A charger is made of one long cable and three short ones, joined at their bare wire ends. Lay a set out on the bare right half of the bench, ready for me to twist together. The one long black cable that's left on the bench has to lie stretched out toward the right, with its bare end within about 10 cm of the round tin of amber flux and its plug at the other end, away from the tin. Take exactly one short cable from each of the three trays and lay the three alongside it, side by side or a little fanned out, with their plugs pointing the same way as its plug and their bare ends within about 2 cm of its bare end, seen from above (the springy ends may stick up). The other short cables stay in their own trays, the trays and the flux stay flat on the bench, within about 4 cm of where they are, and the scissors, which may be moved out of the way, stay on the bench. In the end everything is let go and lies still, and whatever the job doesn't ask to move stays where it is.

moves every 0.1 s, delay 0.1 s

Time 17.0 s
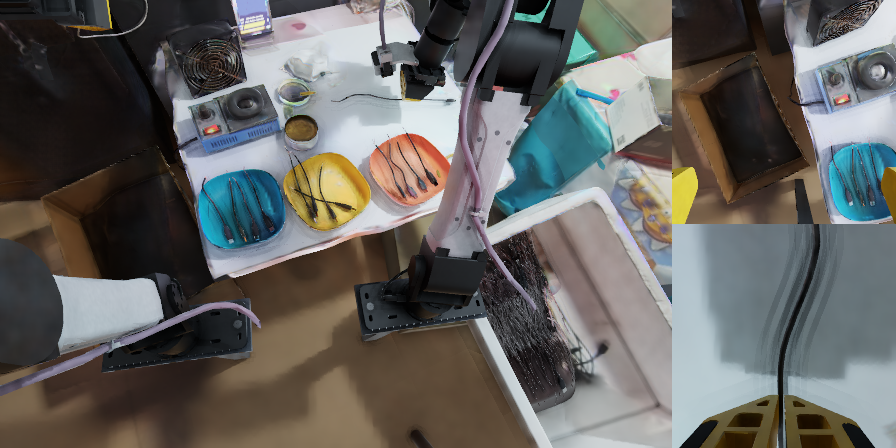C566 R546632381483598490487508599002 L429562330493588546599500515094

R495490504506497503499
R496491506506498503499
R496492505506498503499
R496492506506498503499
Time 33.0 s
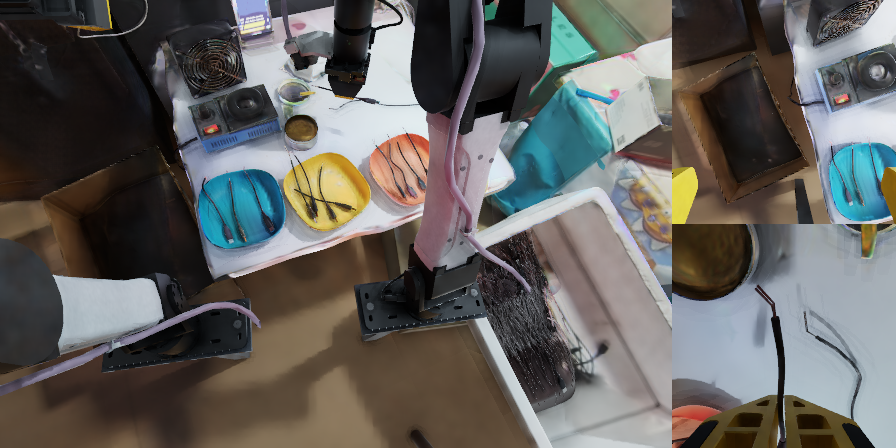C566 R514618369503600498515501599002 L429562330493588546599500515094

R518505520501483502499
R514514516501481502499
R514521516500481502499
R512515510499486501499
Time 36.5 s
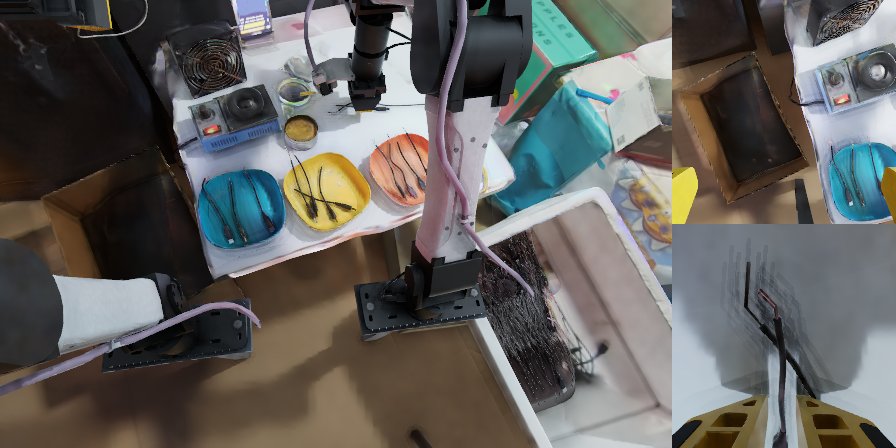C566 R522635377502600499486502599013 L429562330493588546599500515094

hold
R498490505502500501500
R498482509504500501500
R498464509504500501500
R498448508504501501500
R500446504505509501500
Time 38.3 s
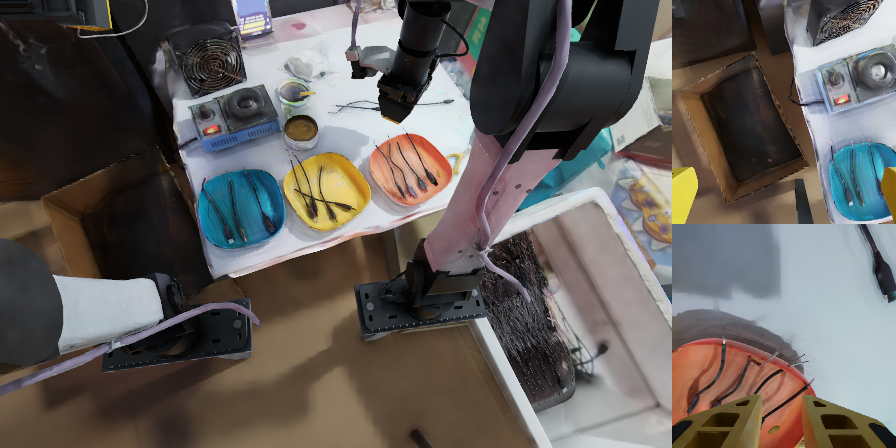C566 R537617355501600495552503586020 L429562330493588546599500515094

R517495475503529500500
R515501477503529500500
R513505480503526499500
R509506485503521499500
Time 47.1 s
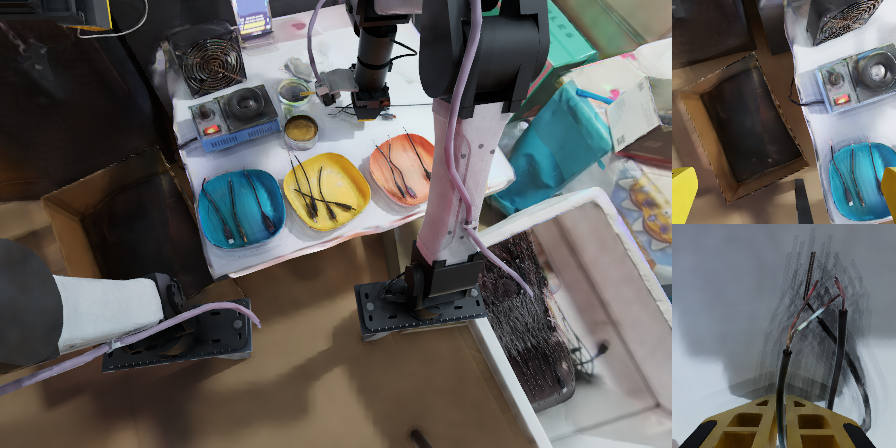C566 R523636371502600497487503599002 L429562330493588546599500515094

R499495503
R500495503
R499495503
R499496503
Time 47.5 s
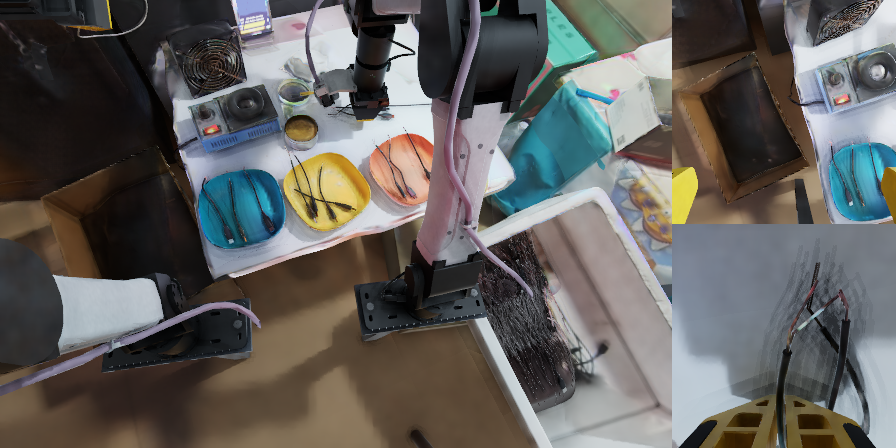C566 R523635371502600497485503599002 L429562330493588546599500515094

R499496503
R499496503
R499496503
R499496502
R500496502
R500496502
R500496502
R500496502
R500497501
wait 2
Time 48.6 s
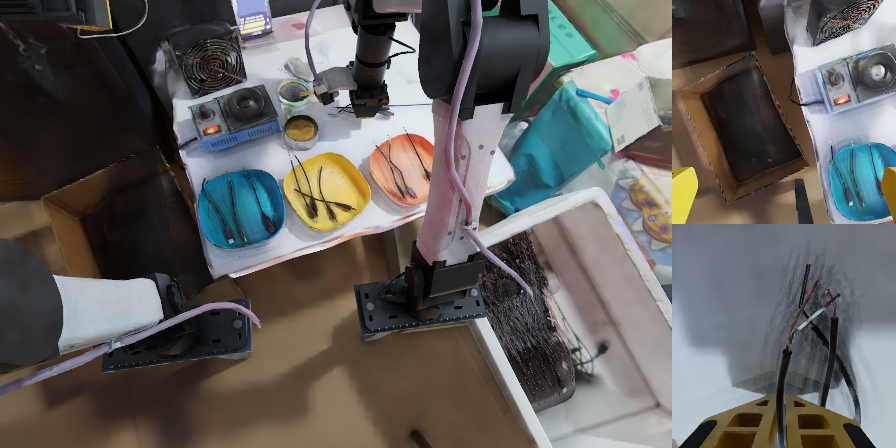C566 R523634371501600498485502599002 L429562330493588546599500515094

hold
hold
R500501500499500500514
R500501500499500500513
R500501500499500500509
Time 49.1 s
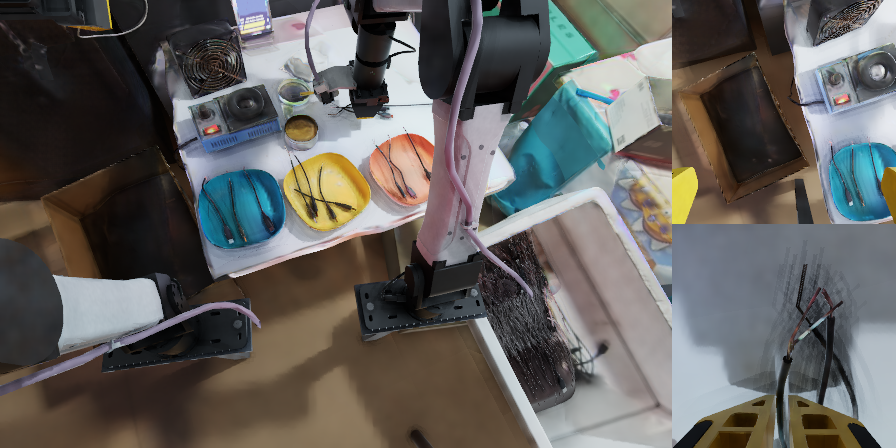C566 R522634372501600499485501599010 L429562330493588546599500515094

R501503498
R501503498
R501503498
R500494502501500501500
R499486507503500501500
R499467506503502501500
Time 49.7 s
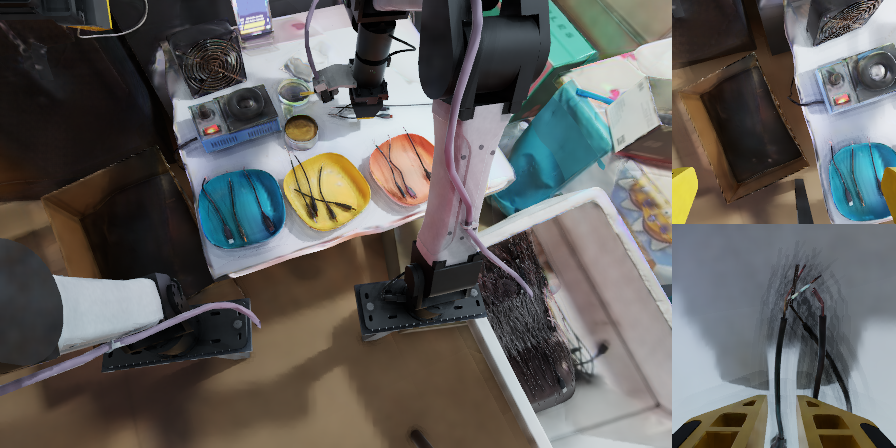C566 R522633373501600500485500599014 L429562330493588546599500515094

R500451503502503501500
R499451499502511501500
R497458498503519501500
R494473487501526501506
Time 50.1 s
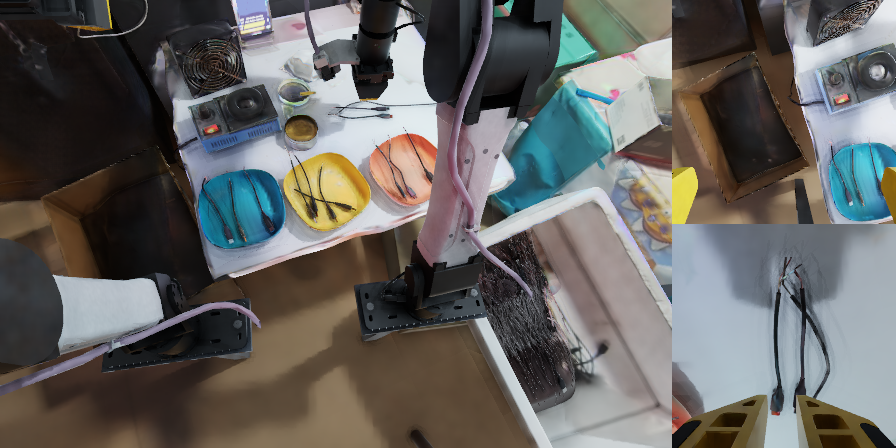C566 R522622373501600500487500599014 L429562330493588546599500515094

R490482479500528501506
R488490472499530501500
R489498465497531500500
R489505463496532500500
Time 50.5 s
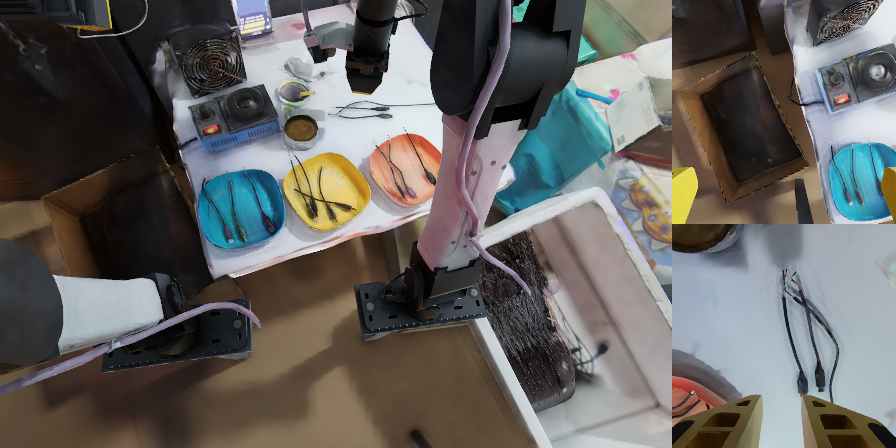C566 R519614368500600503514497599019 L429562330493588546599500515094

R489507464496533500500
R489506465497533500500
R489505468499533500500
R488504468499533500500
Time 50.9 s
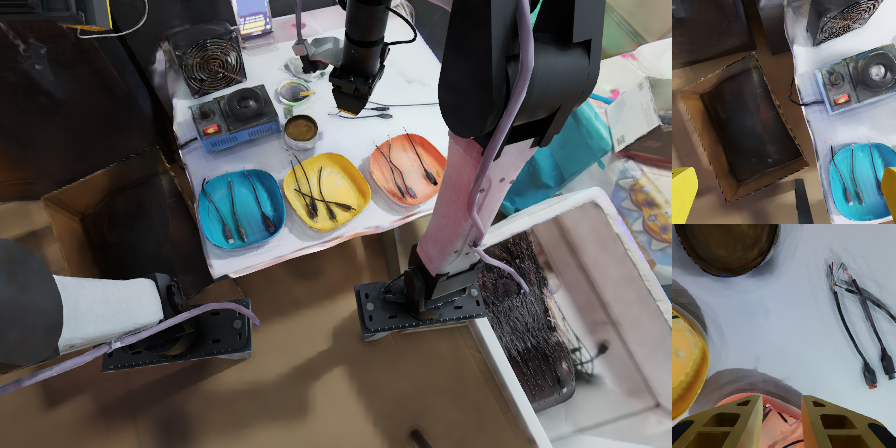C566 R516615357501600499538500593019 L429562330493588546599500515094

R488504468499533500500
R488504469499533500500
R489504469499533500500
R489504469499534500500
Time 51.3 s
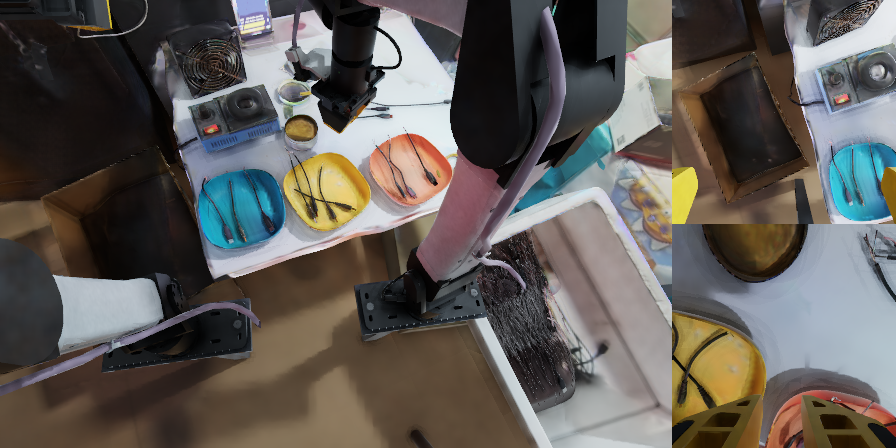C566 R511615346502600499565500576019 L429562330493588546599500515094

R489504469499534500500
R488505469499534500500
R489506469499534500500
R490512471499534500500
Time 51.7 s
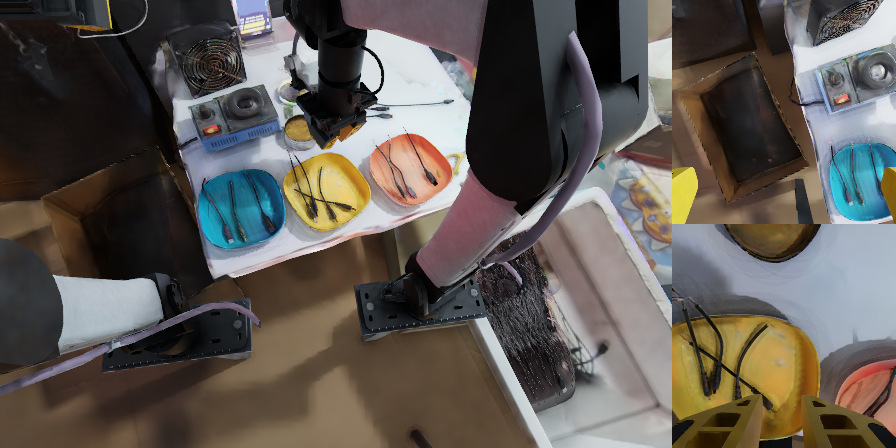C566 R507615337502600499584499554019 L429562330493588546599500515094

R492516475499532501500
R496515481499526500500
R499516486498519500500
R499516490498514500500
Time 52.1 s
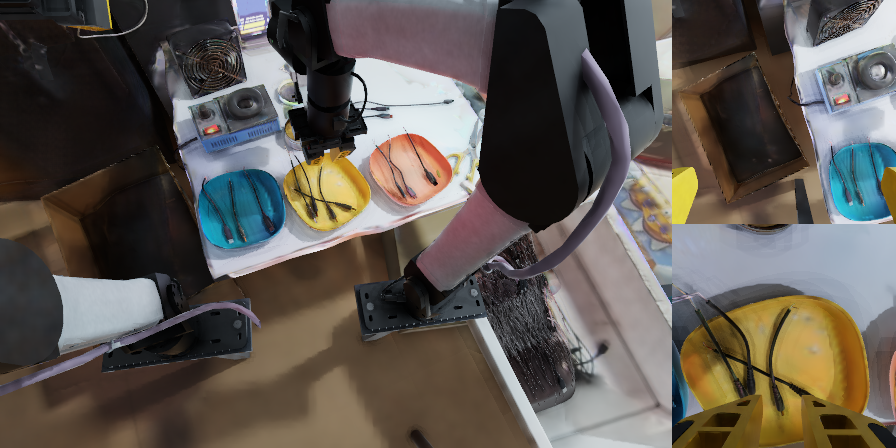C566 R504618330501600499595499530019 L429562330493588546599500515094

R501516491498511500500
R501515491498508500500
R501515492498507499500
R501515492498506499500
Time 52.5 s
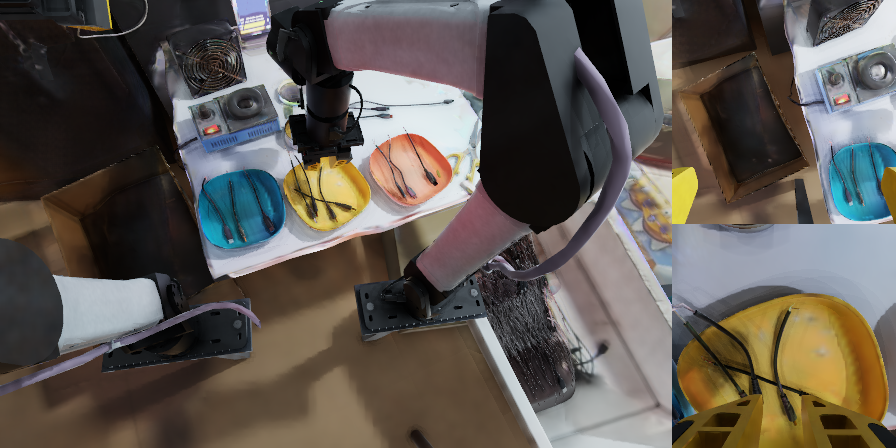C566 R504621330501600500598499520019 L429562330493588546599500515094

R501515492498506499500
R502516492497505499500
R503513492497504499500
R503511493497503499500
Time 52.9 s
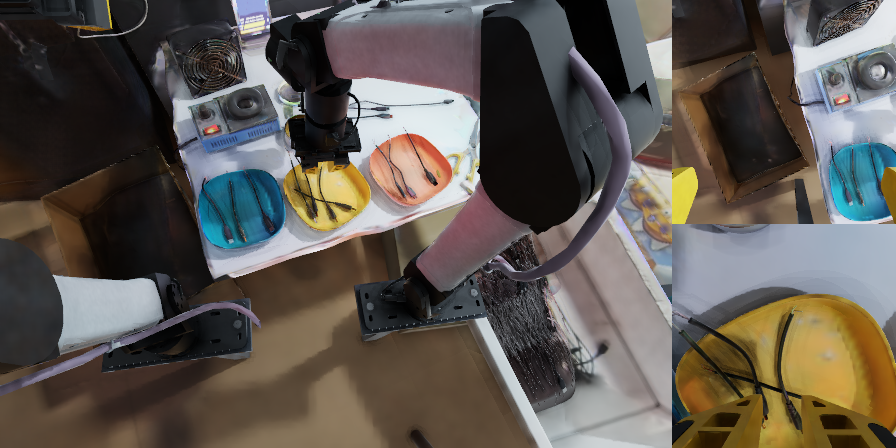C566 R503623329500600501599500516019 L429562330493588546599500515094

R503510493497502498500
R502509493497502499500
R502509493497501499500
R502509493497501499500
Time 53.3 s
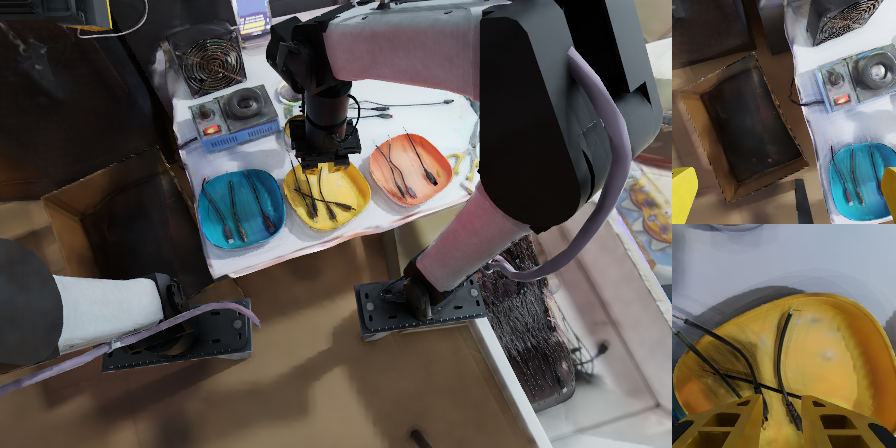C566 R503624329500600501599500515019 L429562330493588546599500515094

R501507495497501499500
R501505497
R500504498
R500503498
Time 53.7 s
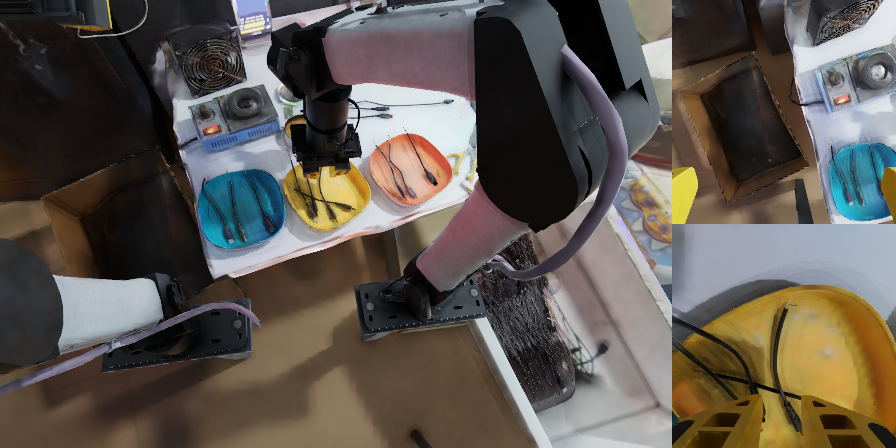C566 R504625328501600499599499514019 L429562330493588546599500515094

hold
hold
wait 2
R500507500
R499515500500502500500
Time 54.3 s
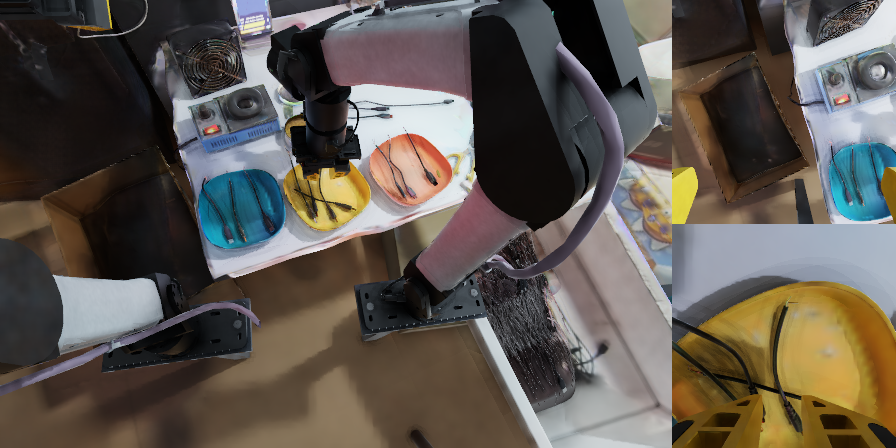C566 R504626328501600499599499514019 L429562330493588546599500515094

R500519499
R501517498499503499500
R501513498
R500507499
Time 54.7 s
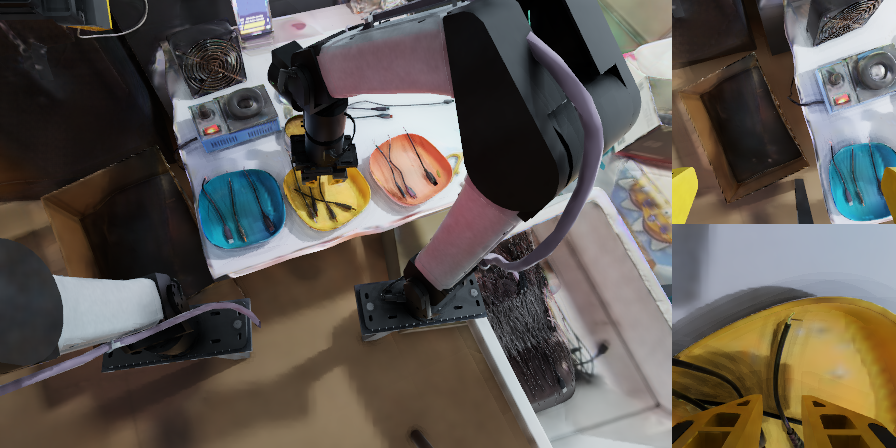C566 R503632328501600498599499512019 L429562330493588546599500515094

R500506499
R500507500
R500508500
R501509499
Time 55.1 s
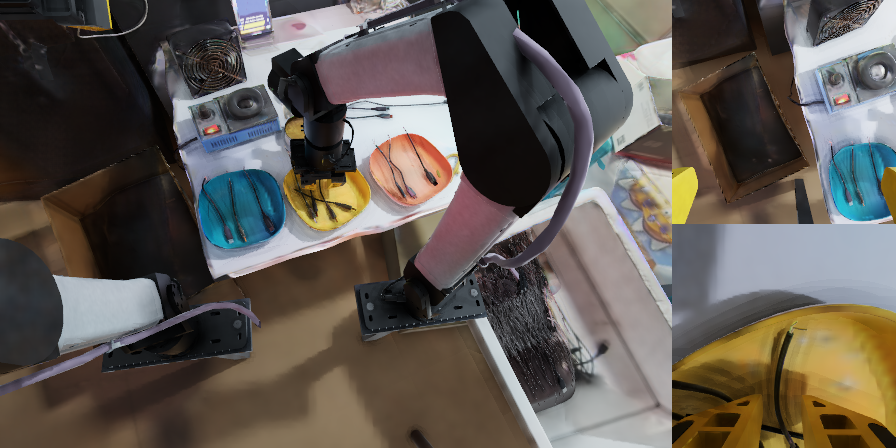C566 R503635328501600498599499511019 L429562330493588546599500515094

R500508499
R501505499
R501505499
R501505499
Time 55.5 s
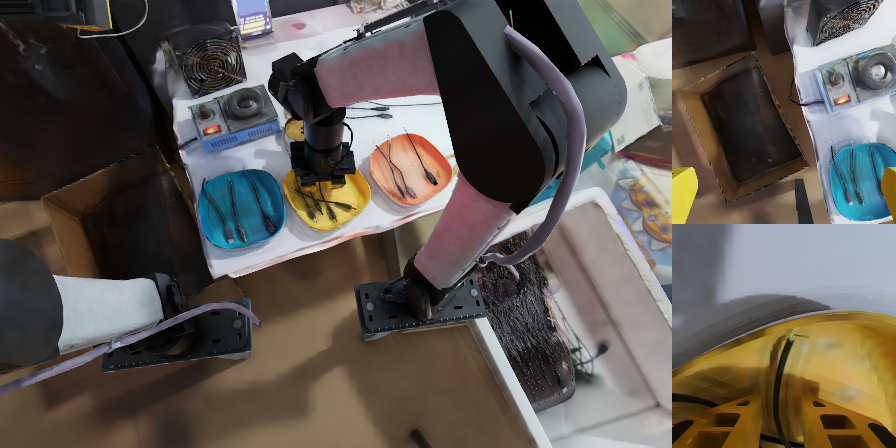C566 R503636328501600499599499511019 L429562330493588546599500515094

R501505499
R501505499
R501505499
R501505499
R501505499
R501505499
R501505499500500499481
R501505499500500499481
R502505497499500499495
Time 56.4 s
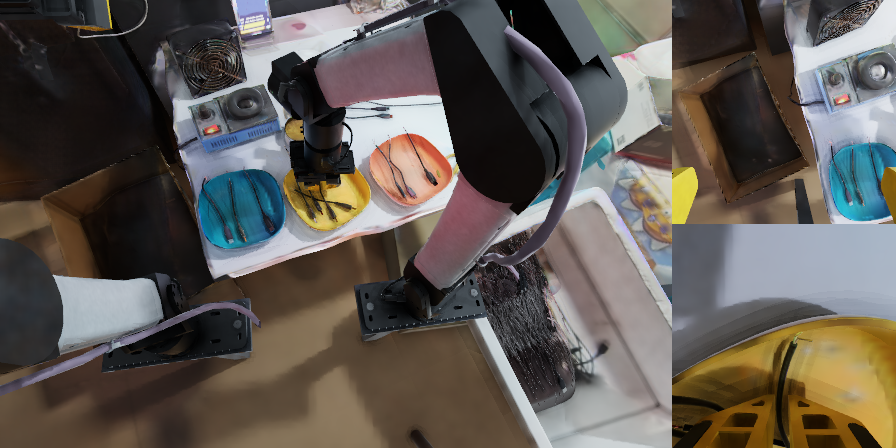C566 R503636328501600499599499511004 L429562330493588546599500515094

R502505497
R502505497
R503505497
R503505497
R502505497
R503505497
R503505497
R503505497
R503505497
R503505497
R503505497
R500497501500500500499
R496489505501500501499
R497470504
R496451505502498501499
R495442511504490503499
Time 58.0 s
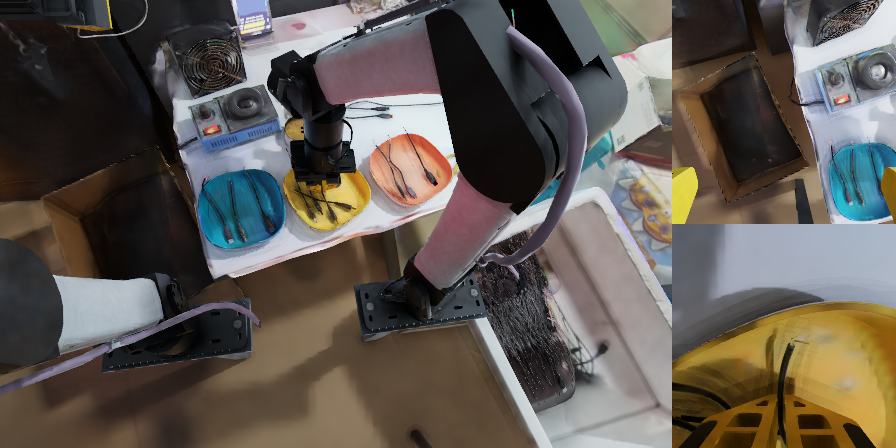C566 R504633327503600496599497511002 L429562330493588546599500515094

R494441516507482505499
R501453525506475505499
R509463532505471503499
R515474540504470502499
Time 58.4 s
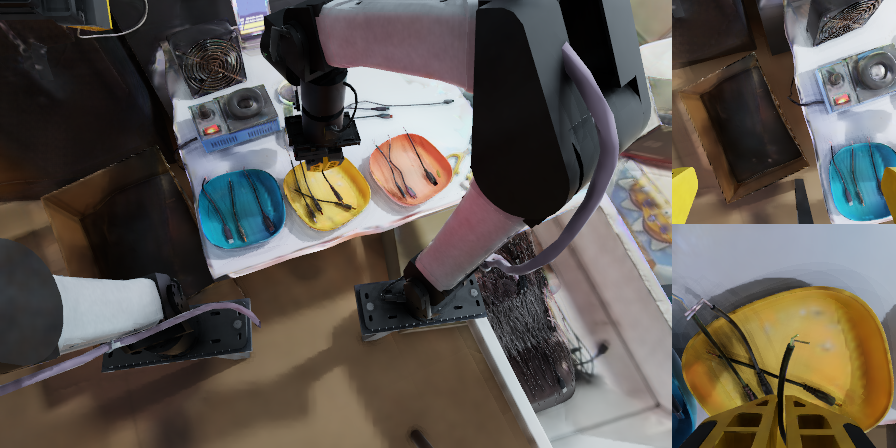C566 R503620330502600497597499526002 L429562330493588546599500515094

R518484542502468501499
R520493541501467500499
R521494541501467500499
R521492542501466500499
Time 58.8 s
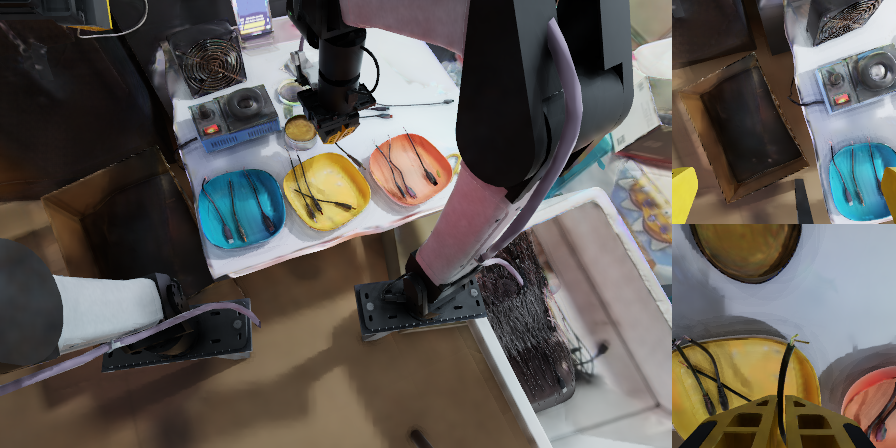C566 R508617342501600498586500550002 L429562330493588546599500515094

R521491542501466500499
R521491542501466500499
R522491543502466500499
R521497542502467500499
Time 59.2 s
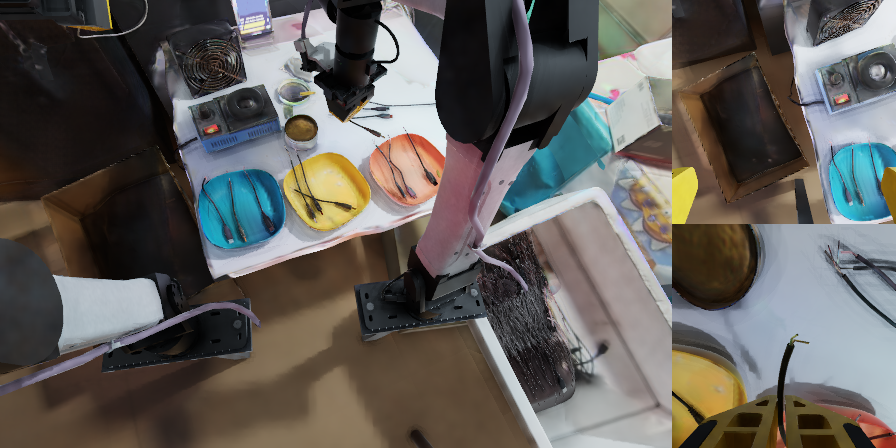C566 R514617355501600497568501573002 L429562330493588546599500515094

R521503540502467500499
R517514528501468500499
R513519519502470500499
R509516513502476500499
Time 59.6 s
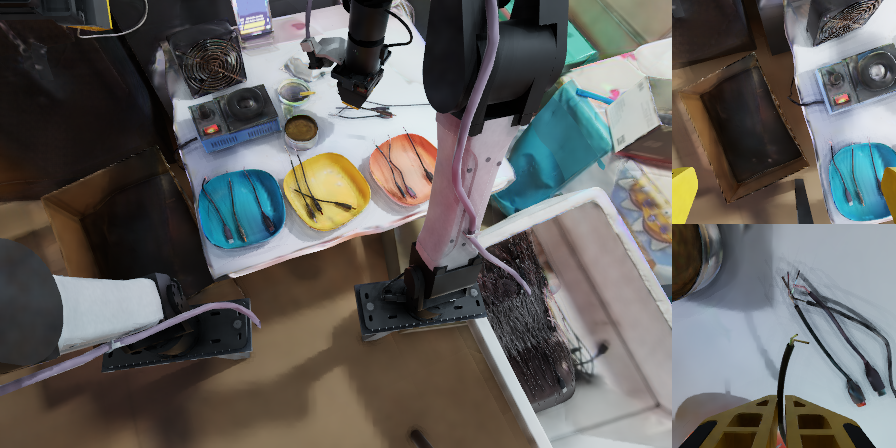C566 R518622366501600497544502590002 L429562330493588546599500515094

R509516505500483499499
R509517502500489499499
R509515501500493499499
R509512500499496499499
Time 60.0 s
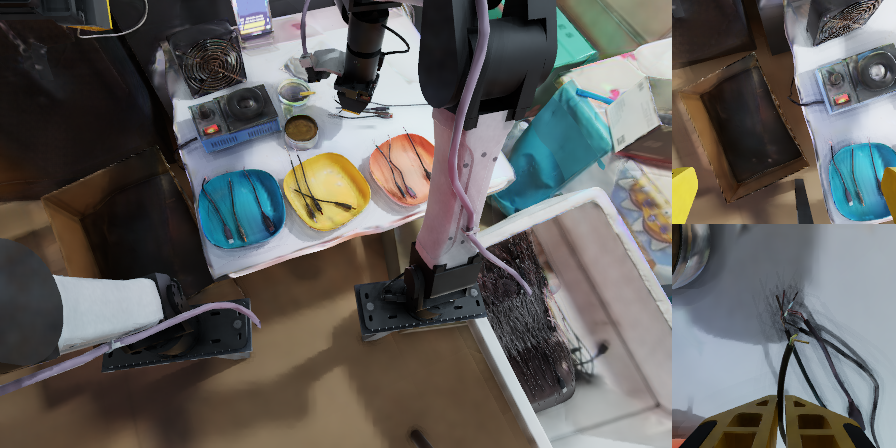C566 R518628368500600499528501596002 L429562330493588546599500515094

R509509501499497499499
R509508502
R509508502
R508508502500498499499
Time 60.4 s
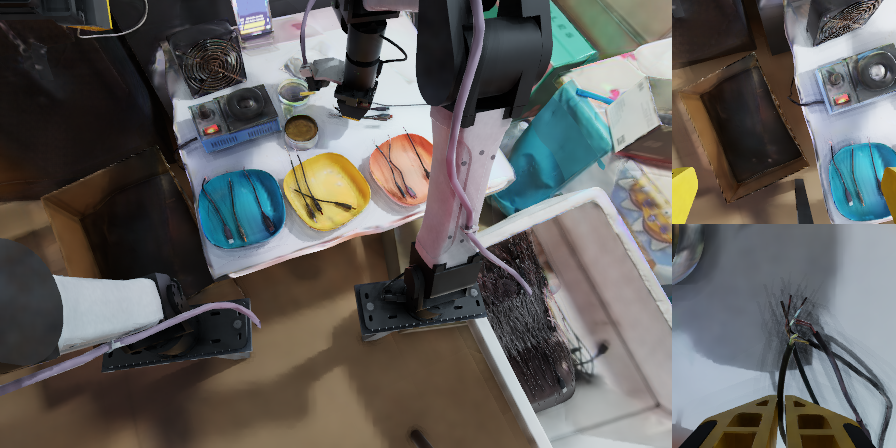C566 R518632368501600498526502597002 L429562330493588546599500515094

R509508502
R509505502
R509502502
R508500502
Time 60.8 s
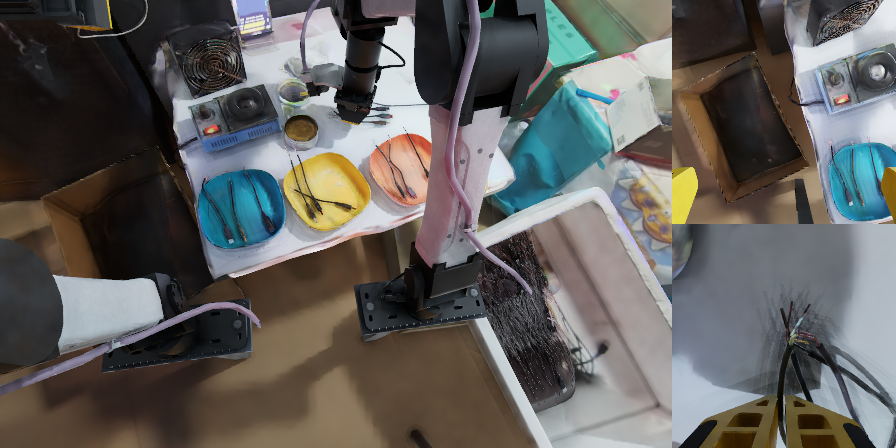C566 R518634367501600498525502597002 L429562330493588546599500515094

R508499502
R507499502
R505499501
R502499501
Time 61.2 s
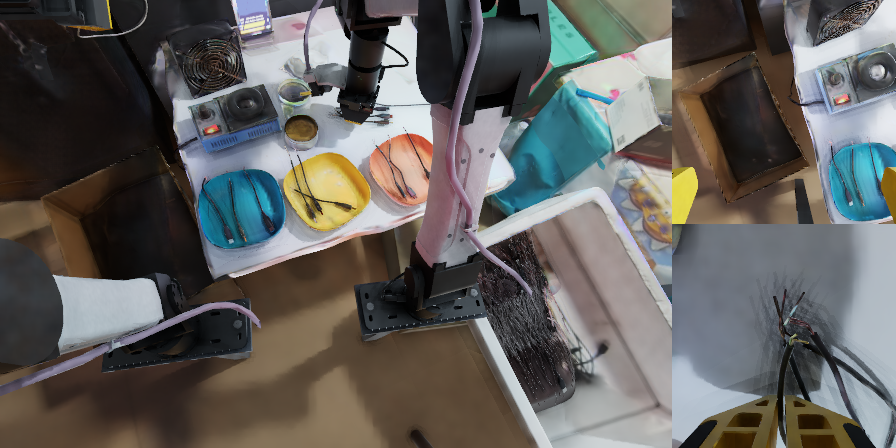C566 R520635368501600498525502597002 L429562330493588546599500515094

hold
hold
hold
R500499500500500500514
